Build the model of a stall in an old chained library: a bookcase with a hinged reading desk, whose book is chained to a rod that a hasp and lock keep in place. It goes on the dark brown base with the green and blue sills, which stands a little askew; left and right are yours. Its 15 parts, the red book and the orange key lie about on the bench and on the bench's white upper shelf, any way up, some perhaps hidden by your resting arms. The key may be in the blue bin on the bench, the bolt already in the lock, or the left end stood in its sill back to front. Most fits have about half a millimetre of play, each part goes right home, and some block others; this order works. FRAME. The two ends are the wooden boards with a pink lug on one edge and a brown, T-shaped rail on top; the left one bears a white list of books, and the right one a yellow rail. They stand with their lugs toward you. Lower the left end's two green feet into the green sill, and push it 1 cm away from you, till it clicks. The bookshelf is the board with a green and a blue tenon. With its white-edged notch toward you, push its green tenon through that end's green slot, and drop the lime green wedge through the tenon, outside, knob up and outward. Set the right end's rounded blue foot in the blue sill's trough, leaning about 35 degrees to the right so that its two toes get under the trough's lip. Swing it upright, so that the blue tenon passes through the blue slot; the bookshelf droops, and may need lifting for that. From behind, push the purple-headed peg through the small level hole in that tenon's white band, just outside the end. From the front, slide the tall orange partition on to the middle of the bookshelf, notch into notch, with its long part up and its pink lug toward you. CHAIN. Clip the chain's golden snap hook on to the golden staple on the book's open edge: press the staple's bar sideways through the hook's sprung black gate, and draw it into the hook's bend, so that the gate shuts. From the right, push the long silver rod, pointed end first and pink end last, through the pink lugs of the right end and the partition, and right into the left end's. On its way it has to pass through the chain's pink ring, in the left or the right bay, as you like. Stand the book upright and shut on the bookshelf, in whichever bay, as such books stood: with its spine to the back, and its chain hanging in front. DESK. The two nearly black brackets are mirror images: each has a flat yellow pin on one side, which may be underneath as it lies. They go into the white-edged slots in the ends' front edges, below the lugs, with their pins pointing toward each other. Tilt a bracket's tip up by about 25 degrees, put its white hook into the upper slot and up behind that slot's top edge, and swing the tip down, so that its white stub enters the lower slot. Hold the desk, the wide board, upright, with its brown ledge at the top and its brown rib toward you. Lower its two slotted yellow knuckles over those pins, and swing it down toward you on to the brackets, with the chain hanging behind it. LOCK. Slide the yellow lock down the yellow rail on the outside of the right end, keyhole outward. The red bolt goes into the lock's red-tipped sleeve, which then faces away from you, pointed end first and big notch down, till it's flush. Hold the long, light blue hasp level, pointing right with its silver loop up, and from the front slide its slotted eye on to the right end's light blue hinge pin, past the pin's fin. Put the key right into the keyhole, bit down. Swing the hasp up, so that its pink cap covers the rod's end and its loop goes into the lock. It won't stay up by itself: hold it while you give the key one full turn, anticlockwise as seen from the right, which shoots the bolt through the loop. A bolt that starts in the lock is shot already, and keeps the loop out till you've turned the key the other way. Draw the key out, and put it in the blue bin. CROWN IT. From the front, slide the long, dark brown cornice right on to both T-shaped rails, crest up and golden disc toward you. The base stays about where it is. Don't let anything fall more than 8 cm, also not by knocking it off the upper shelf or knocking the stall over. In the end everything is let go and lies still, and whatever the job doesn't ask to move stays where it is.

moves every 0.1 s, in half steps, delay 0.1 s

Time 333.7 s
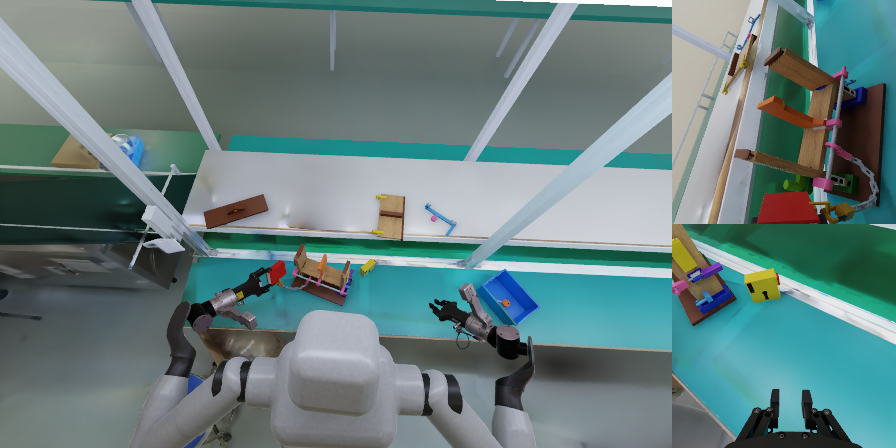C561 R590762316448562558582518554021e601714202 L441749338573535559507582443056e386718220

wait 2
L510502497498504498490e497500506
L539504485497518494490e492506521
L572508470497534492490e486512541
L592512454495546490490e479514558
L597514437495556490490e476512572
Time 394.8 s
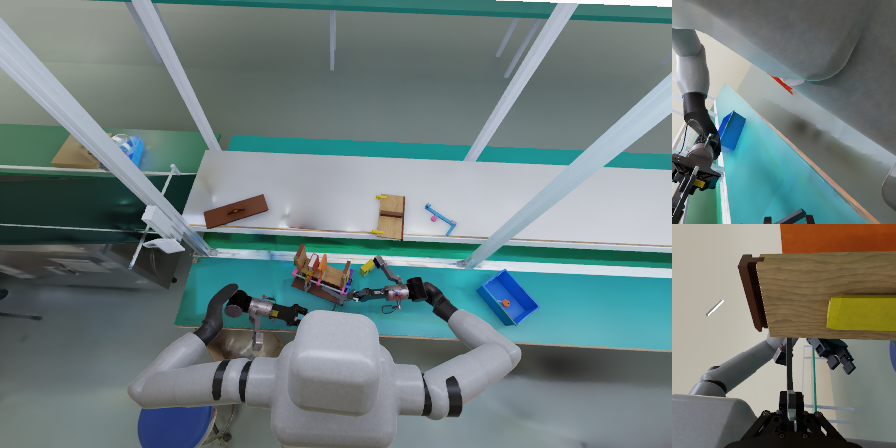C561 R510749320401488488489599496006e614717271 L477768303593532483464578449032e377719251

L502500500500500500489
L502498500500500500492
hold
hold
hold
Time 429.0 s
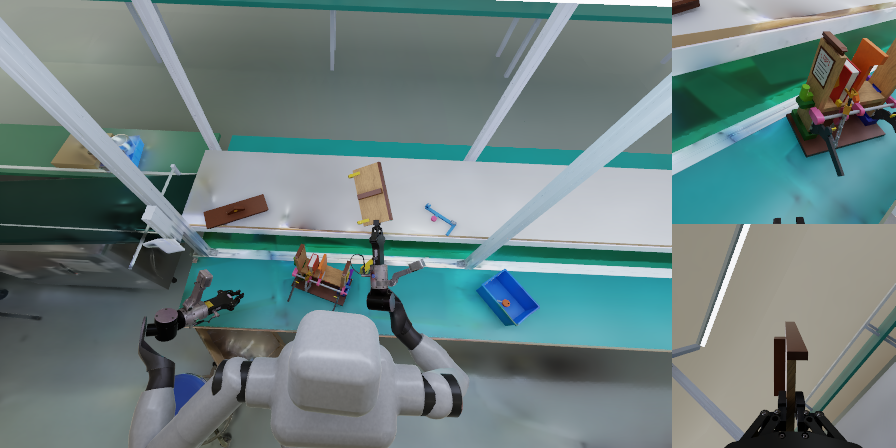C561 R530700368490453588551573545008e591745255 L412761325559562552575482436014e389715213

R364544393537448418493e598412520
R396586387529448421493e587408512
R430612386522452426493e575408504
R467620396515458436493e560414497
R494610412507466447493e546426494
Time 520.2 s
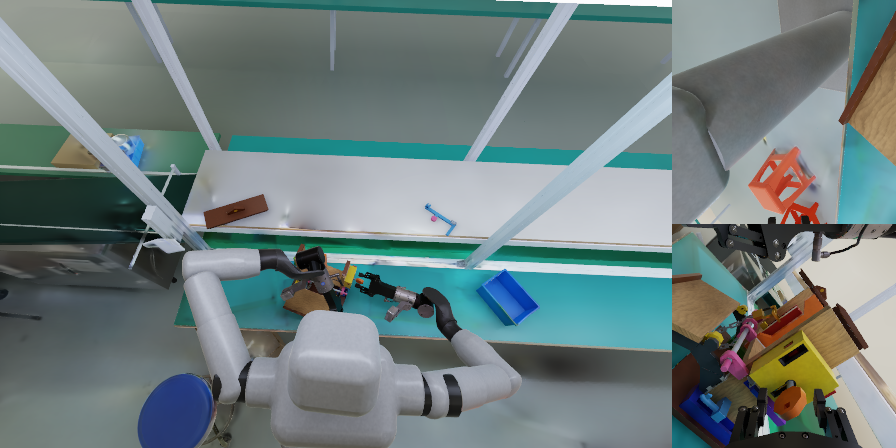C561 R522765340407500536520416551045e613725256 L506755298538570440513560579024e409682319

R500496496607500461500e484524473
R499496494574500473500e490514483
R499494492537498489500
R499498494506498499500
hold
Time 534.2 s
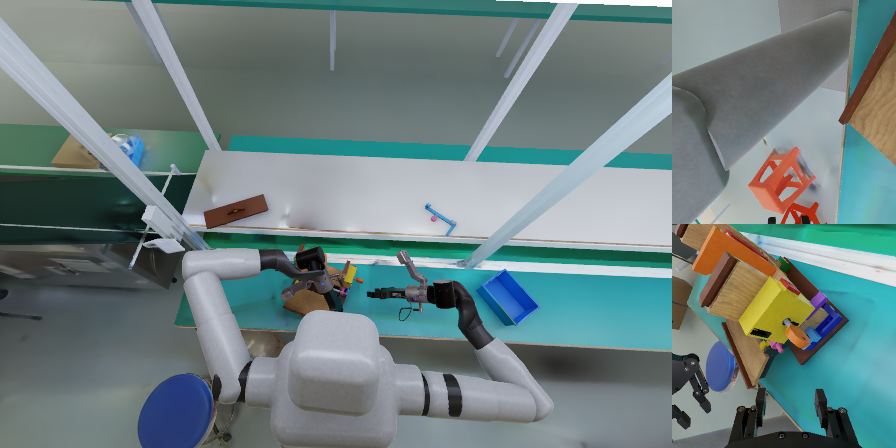C561 R535759327426564522567563540047e620712243 L506755298538570440513560579024e409682319

R520522567527518482500e471556492
R525514582532524481500e463564491
R534504591534530479500e455570490
R547496596536536477500e445576491
R559480599538542479500e435576492
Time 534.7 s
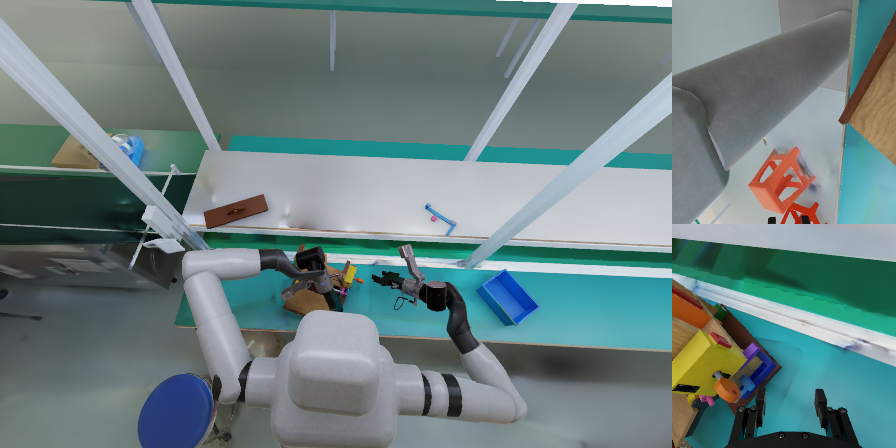C561 R544764348449567554586535537047e611727241 L506755298538570440513560579024e409682319

R574466592536548479500e427574492
R589454579534554479500e421570495
R598444564534556481500e415564495
R606440541531558483500e411558496
R608440517527560488500e409550498
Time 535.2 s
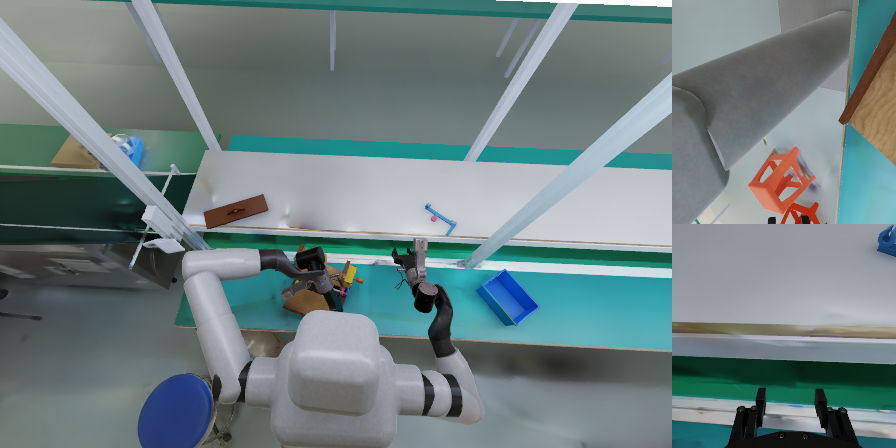C561 R569754368499550587600506497047e592745239 L506755298538570440513560579024e409682319

R606442495525560488500e412542500
R598450477519556490500e418532499
R587458464515552493500e424526501
R575464457514546495500e432518502
R557474459510536497500e444512501
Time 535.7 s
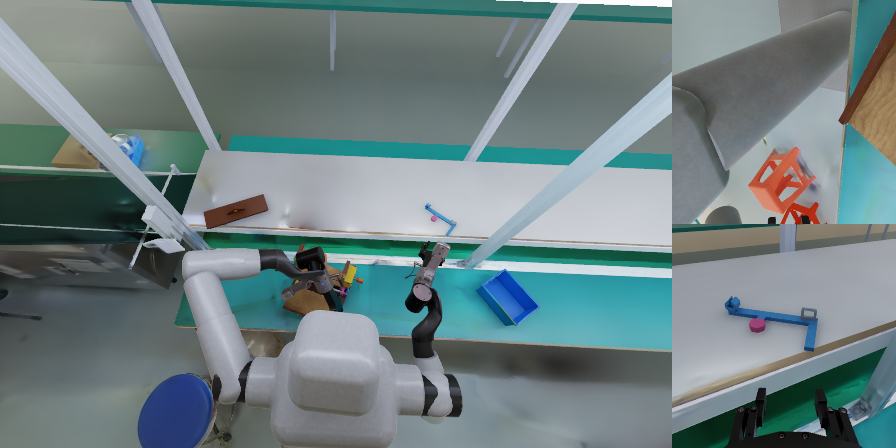C561 R596741364550531581585499448047e572754238 L506755298538570440513560579024e409682319

R541482466506526497500e460508501
R522490478502516500500e476504502
R507496491502506500500e490502501
hold
hold
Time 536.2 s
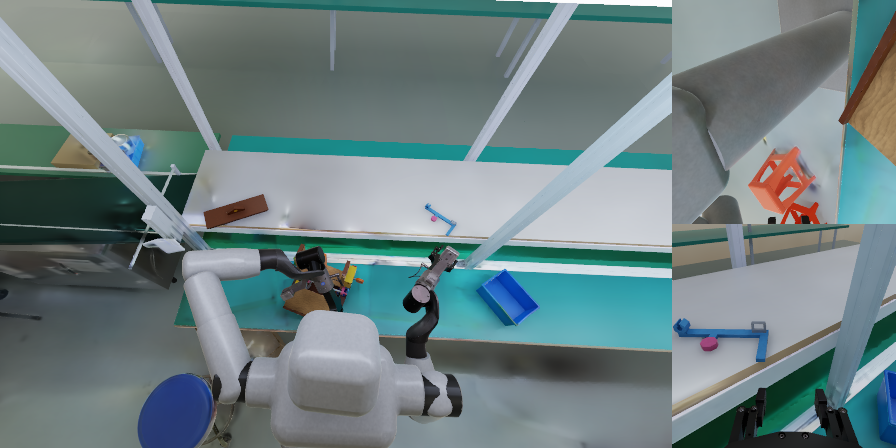C561 R604737358563527573575500434047e564755239 L506755298538570440513560579024e409682319

hold
hold
R502502518e500502520
R503504560e501504562
R504498592e504502596
R501492582e505498584
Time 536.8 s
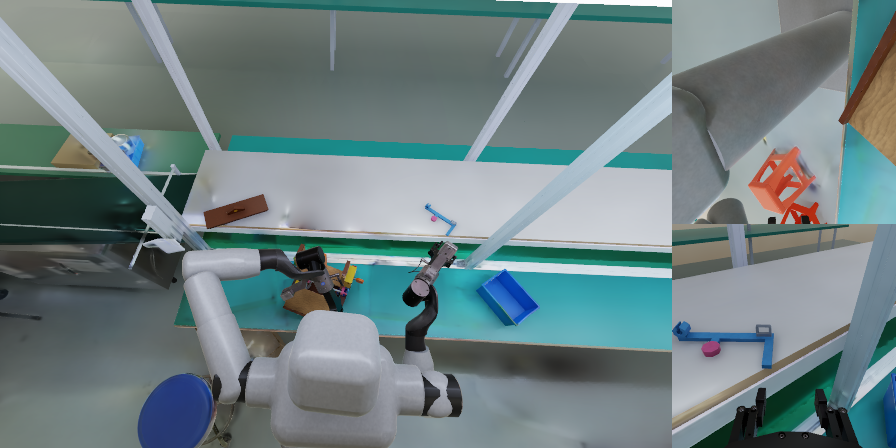C561 R605739365564527572575500434047e564756244 L506755298538570440513560579024e409682319

R499490540e504498544
R497494512
R496498504
hold
hold
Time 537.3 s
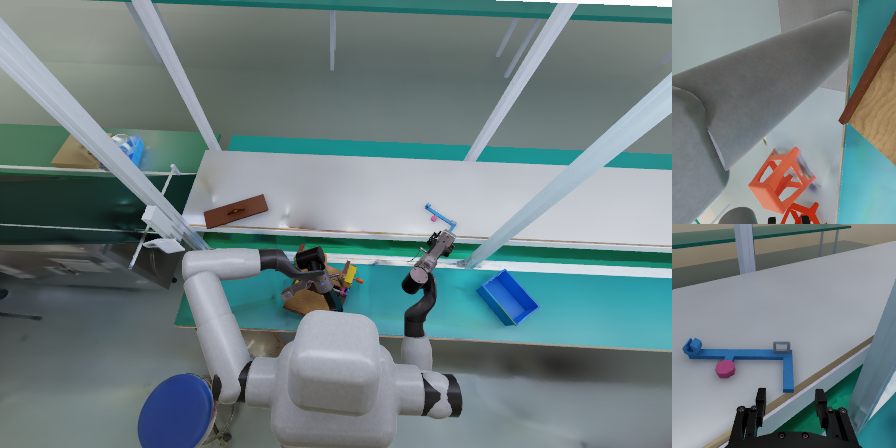C561 R605737372563526573575500434047e565756254 L506755298538570440513560579024e409682319

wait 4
R505502506500500500486
R509504509500500500486
R511504511500500500491
R513502509
R511502509
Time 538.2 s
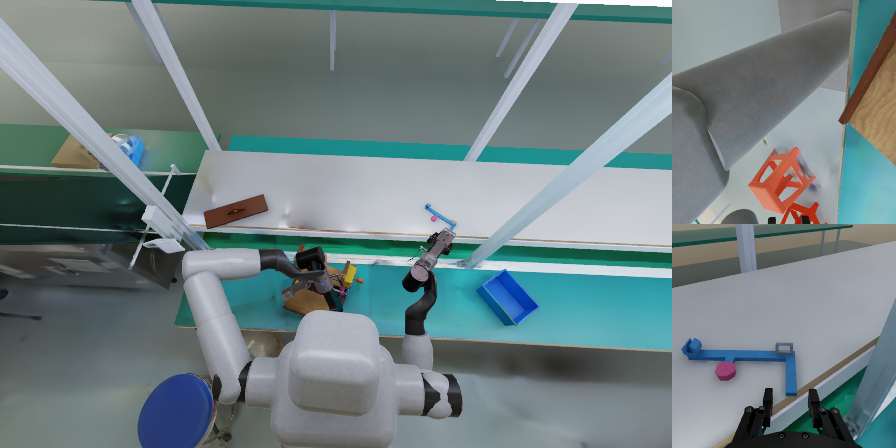C561 R606738374563527573576500435034e566755255 L506755298538570440513560579024e409682319

R511502509
R509500507e517496507
R508500505e516496505
R506500505
R505502506
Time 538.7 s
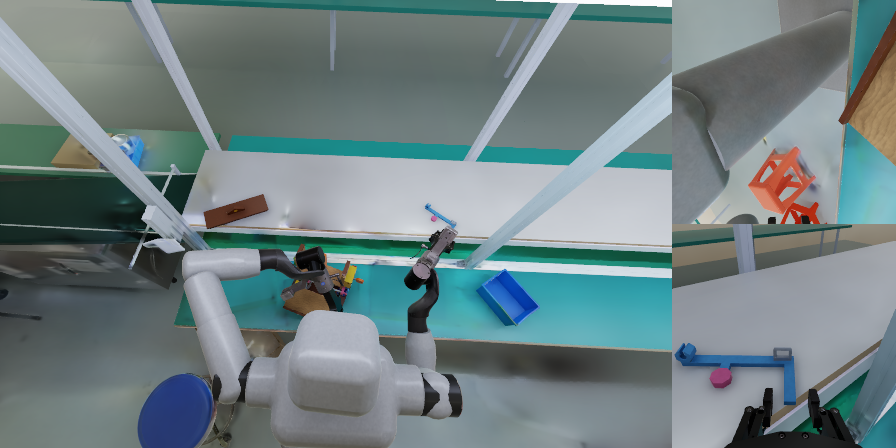C561 R608739376563527573575500434034e568755256 L506755298538570440513560579024e409682319

R505500506
R505500506
R505500506
R506500505
R506500503
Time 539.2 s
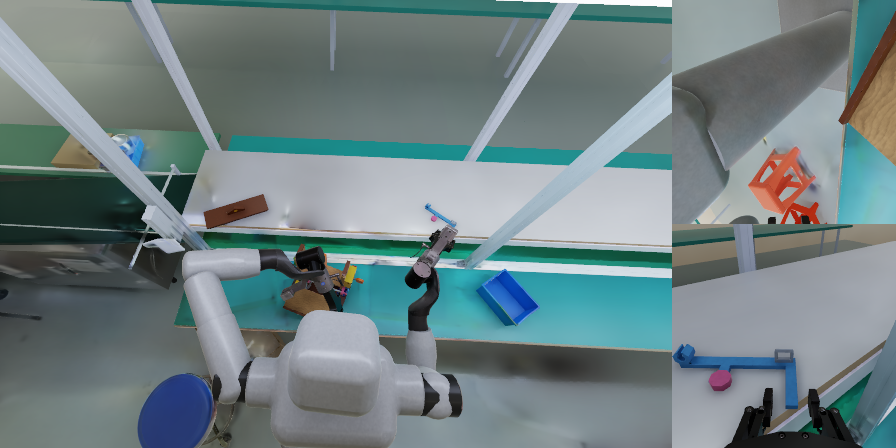C561 R609740378563527573576500434034e569755257 L506755298538570440513560579024e409682319

R506500503
R506500503
R506500503
R506500503
R506500505
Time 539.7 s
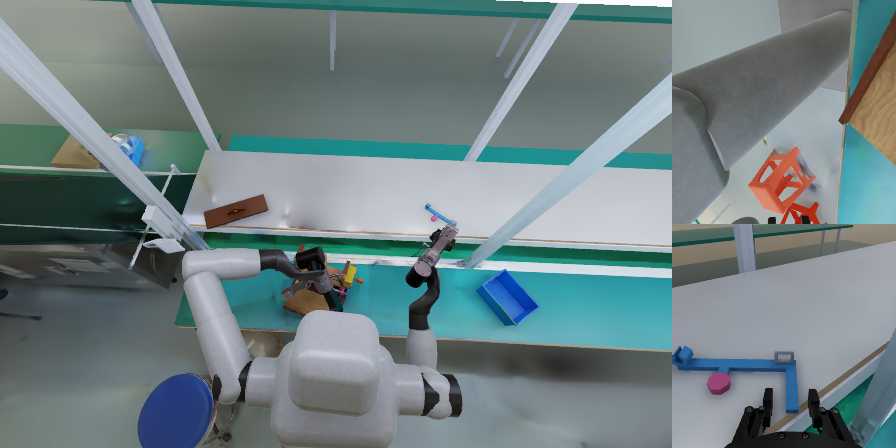C561 R609740379563527573576500434034e569754258 L506755298538570440513560579024e409682319

R506500505
R506500501
hold
hold
hold
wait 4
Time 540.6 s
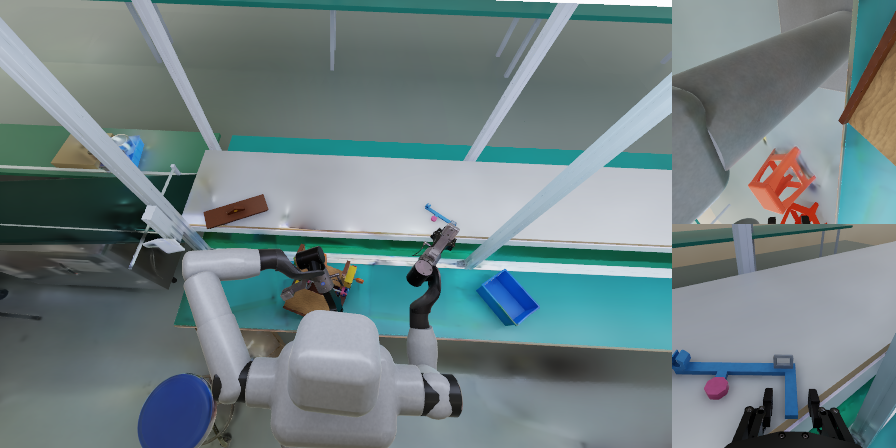C561 R610740379563527573575500434034e570754258 L506755298538570440513560579024e409682319

R500502502500500500466
R502502504500500500466
R502502504500500500479
R502500502500500500489
R502500502500500500489
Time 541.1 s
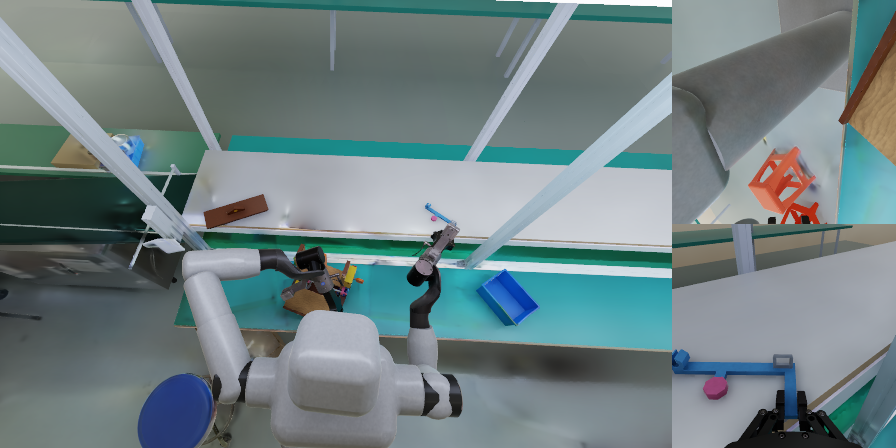C561 R611740380563526573575500434012e570754259 L506755298538570440513560579024e409682319

R500500502500500500489
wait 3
L502498500e500500500
L508494503500494498500e496502498
L517486511499488494500e490504495
L521480514499484492500e483508491
L528474520499478492500e479512490
L528468524497474490500e475514486
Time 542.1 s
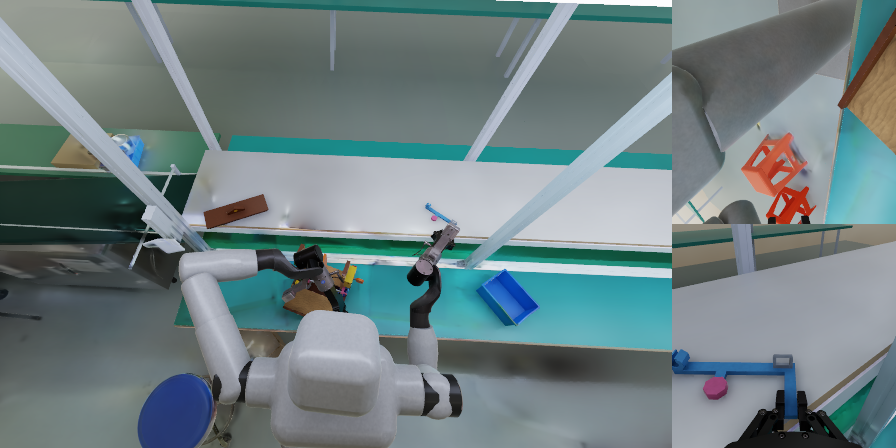C561 R611740380563526573575500434012e570754259 L510752301547568444507560580024e406683317

L525464530497470490500e470514483
L521462536497466492500e468514479
L516458541495466492500e466516477
L508458543494464495500e464516473
L498460544492462497500e461516469
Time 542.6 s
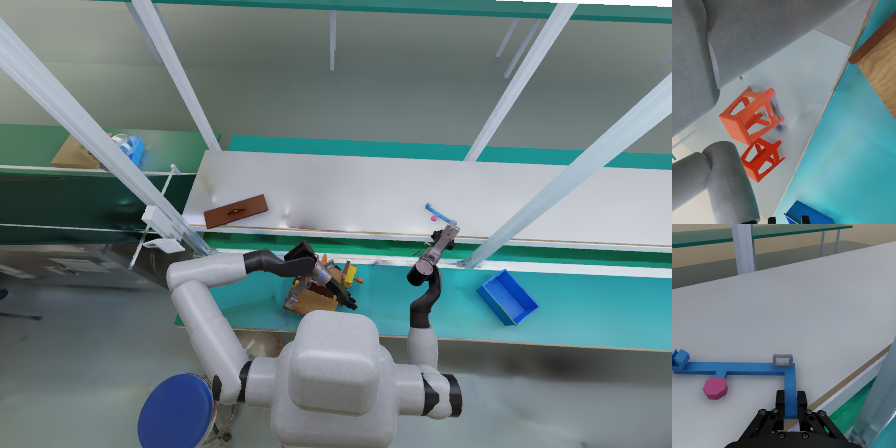C561 R611740380563526573575500434012e570754259 L516742311566563459488563577024e398686312

L486460541492464499500e461514467
L475464540490464503500e461514465
L467468535490466505500e463512463
L460472528489470507500e464512461
L454478520489472509500e466510461
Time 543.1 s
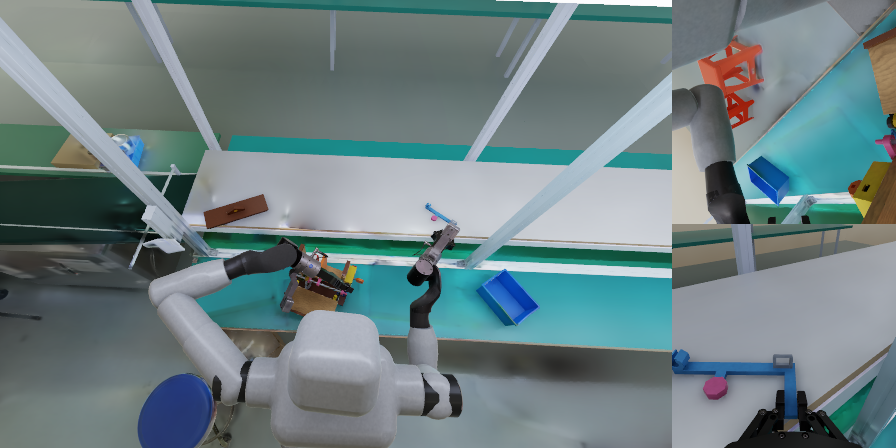C561 R611740380563526573575500434012e570754259 L510732321575562478462569562024e389689304

L449482514489474509500e466508459
L446484507489478511500e468506459
L446486501489482511500e472504460
L445488495489484511500e475504462
L447492491491486513500e477502464
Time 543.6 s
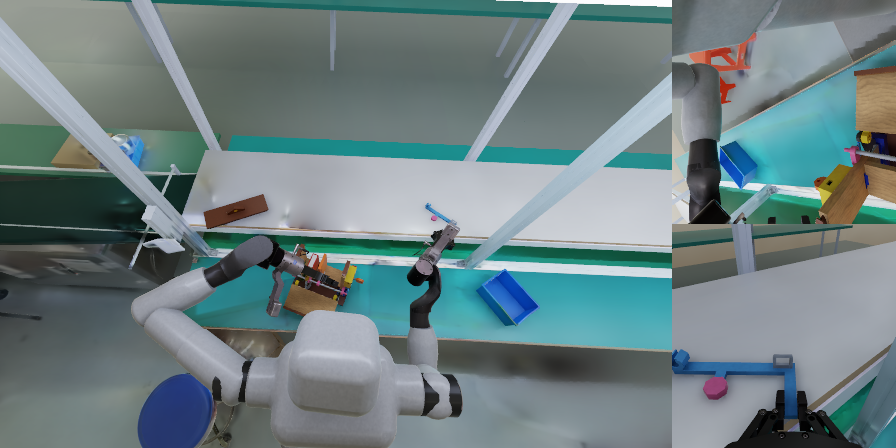C561 R611740380563526573575500434012e570754259 L497728324573567486444570544024e381691294

L451494486493490511500e481500468
L457494486493494511500e483500471
L463496485493494511500e488500477
L471496486495496506500e490498479
L479498490496498504500e492498483
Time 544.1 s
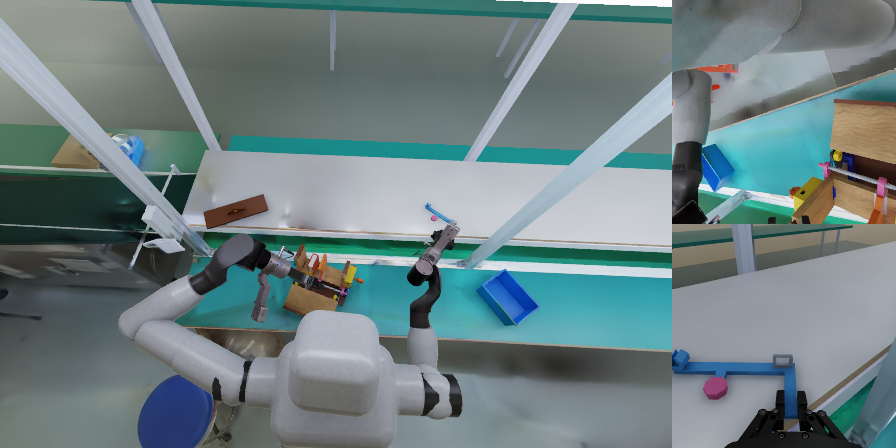C561 R611740380563526573575500434012e570754259 L485727320566573486434566534024e377691287

L488500495e495500490
L496500496e498500496
hold
hold
hold
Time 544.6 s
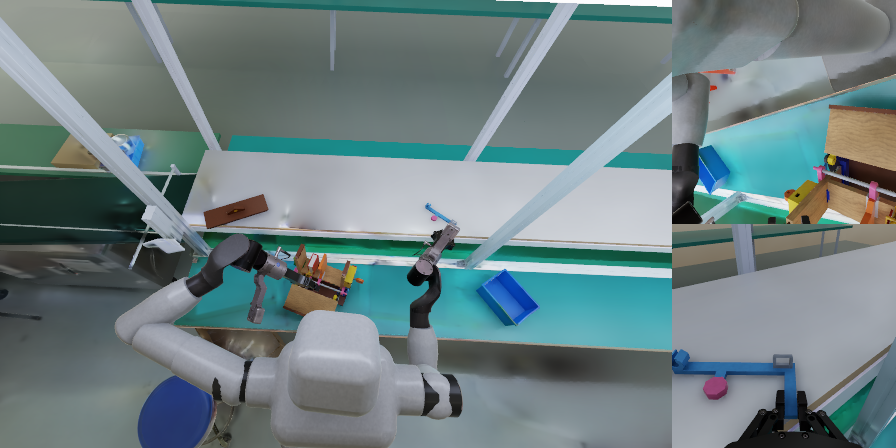C561 R611740380563526573575500434012e570754259 L483727319565574486432566533024e376691285

hold
L502500500e500500500
L506498499498498498500e500504502
L512494501495494494500e502512502
L520492504493490493500e504518504
L526490504489488489500e507524507
L531488505487488487500e506530505
L531486509483484485500e508536505
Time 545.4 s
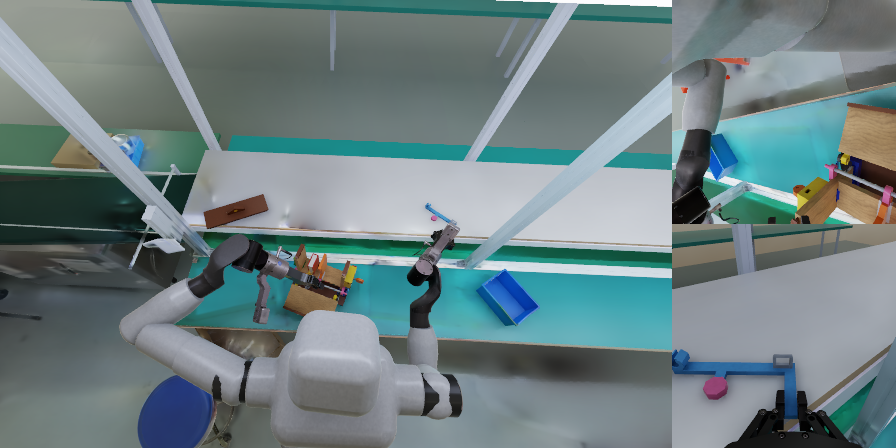C561 R611740380563526573575500434012e570754259 L487724320571569487435572523024e376695285

L531484513480480482500e508542501
L528484518476478480500e510548495
L524482522472474480500e511552491
L519482529470470479500e511556485
L511484531468468477500e512560477
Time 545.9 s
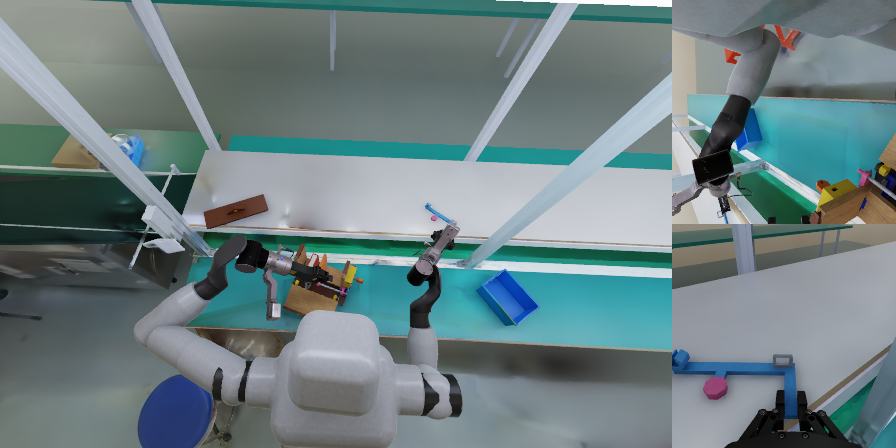C561 R611740380563526573575500434012e570754259 L494719325584554491446584495024e379706284

L501490536464466477500e511562469
L490496541460464479500e513560461
L476504546456460480500e514560453
L462514549454458480500e513556441
L446526549452456480500e512552431
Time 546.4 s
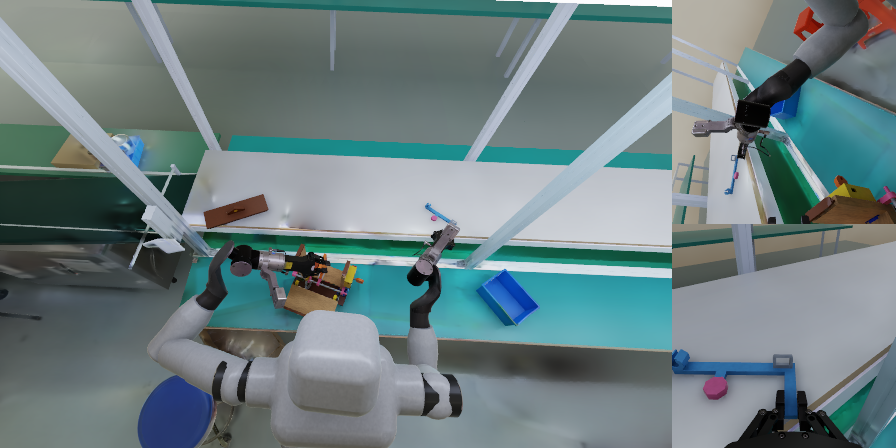C561 R611740380563526573575500434012e570754259 L492717335593535506472582450024e382721274

L432538546450454482500e513546423
L419550539448454484500e513538417
L406560532449454486500e512528413
L396570523449454488500e512518409
L388576510449454488500e514510406
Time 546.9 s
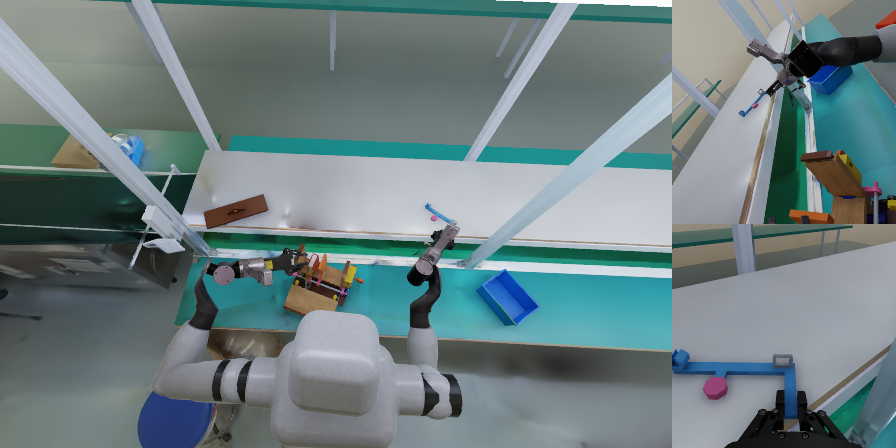C561 R611740380563526573575500434012e570754259 L472728346591530530511552415024e385730254

L383580496449454490500e514500406
L382580482449456494500e512490409
L383578470451458496500e512482413
L384572460456460498500e513476419
L390564453460462499500e514472425
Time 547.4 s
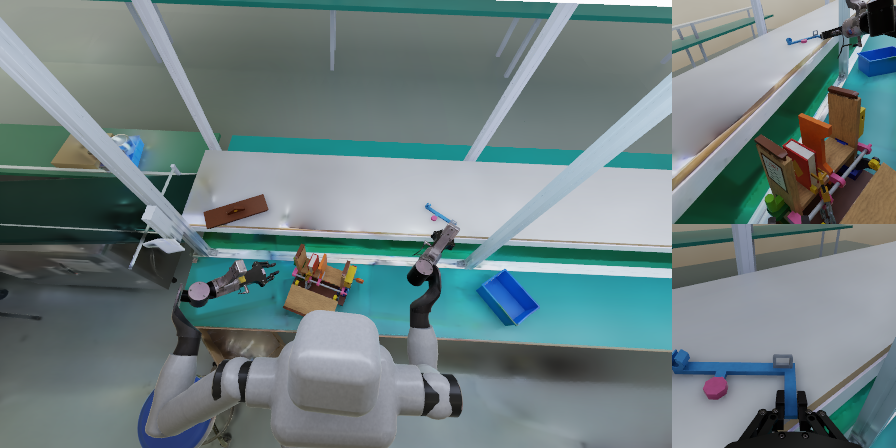C561 R611740380563526573575500434012e570754259 L443747343577542548548511413024e388728232

L397556449464466499500e512468433
L409548446468470501500e511466441
L419540449470472503500e510468449
L432528454476478502500e508472459
L447520462482482502500e507476469
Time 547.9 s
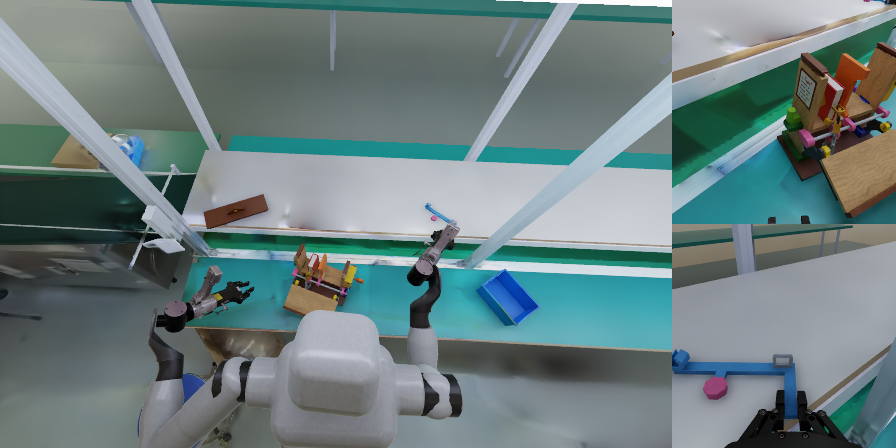C561 R611740380563526573575500434012e570754259 L419759330563557552570488430024e390721217

L459516471486486501500e506482477
L476510482492492501500e503488486
L489504491e501496494
L496502496
hold
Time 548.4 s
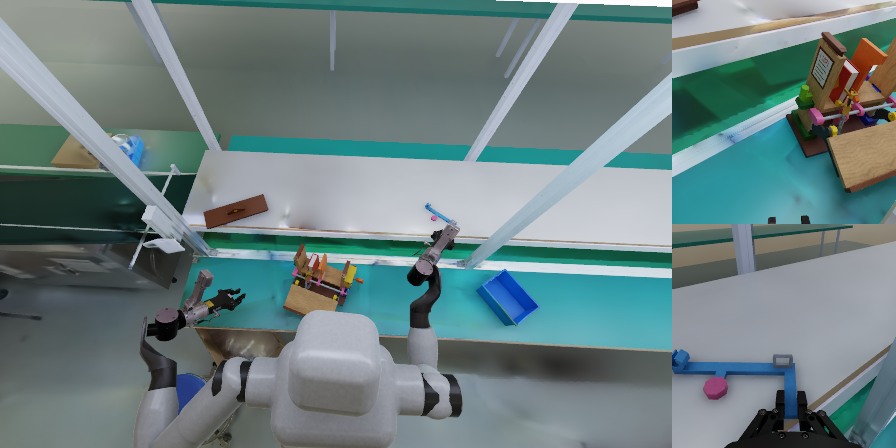C561 R611740380563526573575500434012e570754259 L413761325559562552575483436024e391718213

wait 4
R500488500
R500476500
R502468500
R504466500
R504466500
